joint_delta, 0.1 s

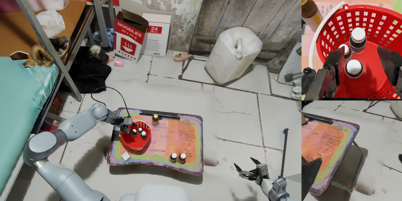R joints -133 50 110 121 53 -33 -51, 303 -457 289, 76 31 -57, 37 -93 -1, 101. L joints 128 39 -68 -89 -64 -3 50, 477 152 164, 0 -65 -76, -100 1 -1, 45. Camera 57 42 1304, 49 2 -87, 8 -100 2

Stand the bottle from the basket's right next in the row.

L527519497498495498465499
